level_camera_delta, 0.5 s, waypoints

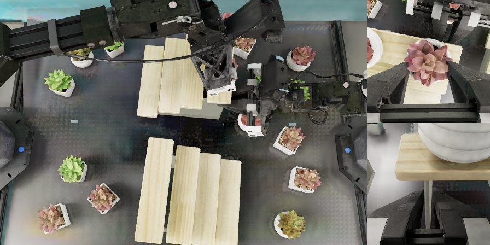R 101 686 262, -92 38 8, 8 -1 100, 7. L 88 569 287, 36 93 6, 14 1 -99, 43. Camera 811, 2 96 29, 100 -2 0

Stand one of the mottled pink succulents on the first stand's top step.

R500500500500500500493 L501505499499500500515
